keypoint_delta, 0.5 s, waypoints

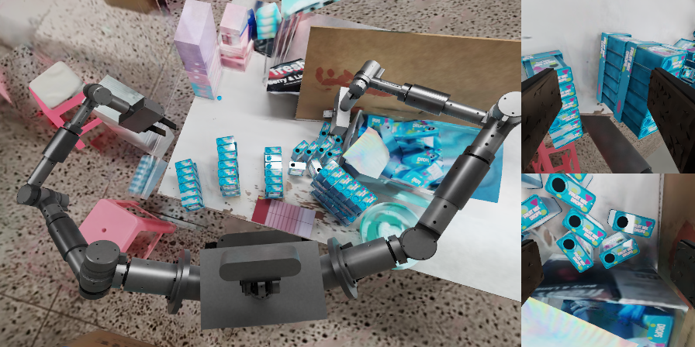R 285 1062 536, -2 100 9, 17 -9 98, 78. L -369 1050 507, 55 83 -4, 82 -53 20, 52. Camera 1340, 0 96 30, 100 0 0

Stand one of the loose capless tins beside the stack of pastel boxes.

R602490489457492499528509473 L498505500497504497504498499
